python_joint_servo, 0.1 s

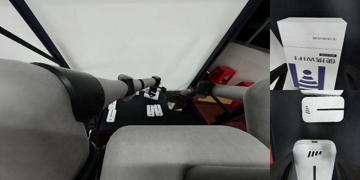R joints -36 83 -56 -129 4 26 -52, 379 -224 115, 0 26 -97, 100 0 0, 63. L joints -48 -15 -66 -45 -32 31 -61, 568 -112 51, 14 -3 -99, -93 34 -14, 89. Torso joints 708. Base. Camera 62 62 608, 70 0 -72, 0 -100 0
right.servo_j([-0.631, 1.449, -0.984, -2.257, 0.074, 0.460, -0.903])
right.gripper.move(0.063)
left.servo_j([-0.840, -0.257, -1.148, -0.793, -0.553, 0.538, -1.072])
left.gripper.move(0.089)
torso.move(0.708)
base.move(0.000, 0.000, 0.000)

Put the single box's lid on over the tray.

right.gripper.move(0.058)
left.servo_j([-0.835, -0.303, -1.103, -0.717, -0.597, 0.498, -1.072])
left.gripper.move(0.090)
